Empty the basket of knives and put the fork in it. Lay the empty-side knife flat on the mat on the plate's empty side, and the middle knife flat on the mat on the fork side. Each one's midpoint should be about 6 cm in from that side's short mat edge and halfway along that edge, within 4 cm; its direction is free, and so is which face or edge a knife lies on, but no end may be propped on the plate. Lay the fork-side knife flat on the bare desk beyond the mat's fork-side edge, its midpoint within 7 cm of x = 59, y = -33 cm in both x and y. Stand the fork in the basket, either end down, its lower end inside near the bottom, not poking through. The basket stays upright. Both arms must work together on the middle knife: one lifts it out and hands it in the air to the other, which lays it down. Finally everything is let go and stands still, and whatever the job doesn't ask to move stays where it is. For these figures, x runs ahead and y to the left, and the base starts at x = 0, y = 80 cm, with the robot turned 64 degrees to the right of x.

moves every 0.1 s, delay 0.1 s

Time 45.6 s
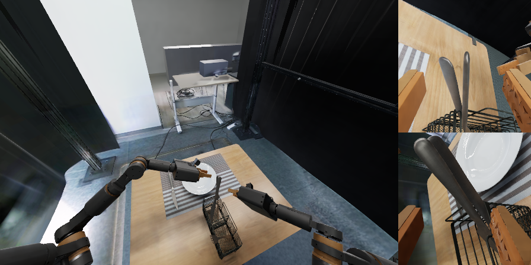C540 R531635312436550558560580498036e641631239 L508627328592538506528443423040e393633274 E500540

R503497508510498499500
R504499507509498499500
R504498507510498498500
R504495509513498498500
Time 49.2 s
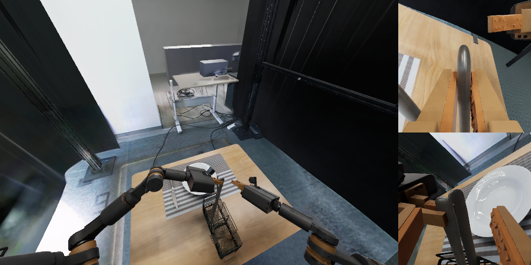C540 R534629321432526569563569536036e647629230 L523635323592539507527451417006e404636269 E500540

L498495502500499500496
L497490504
L496489504500499500496
L494489505500498501496
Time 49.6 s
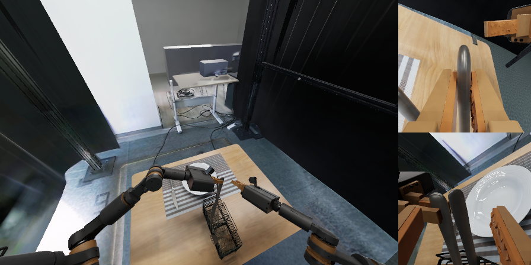C540 R534629321432526569563569536036e647629230 L522632323592539508528450418006e403636270 E500540

L493490505499498498496
L492490505498498495496
L490491505498497496496
L491492505498498496496
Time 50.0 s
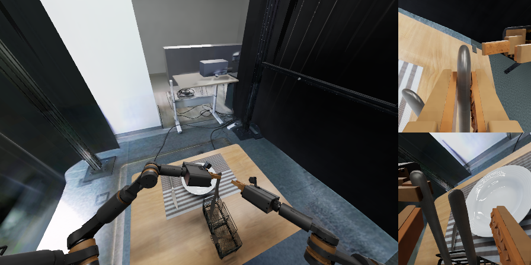C540 R534629321432526569563569536036e647629230 L519628326593536510529448420006e402636270 E500540

L492493505498498495496
L491492506498497496496e498504492
L490492505498497496496
L490491505498497495496
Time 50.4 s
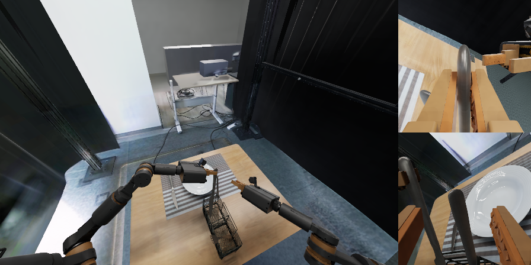C540 R534629321432526569563569536036e647629230 L515624328595530513528444422006e400637267 E500540

L490492505497498495496
L492494505498498496496
L492494505496498496496
L492492505492499495496
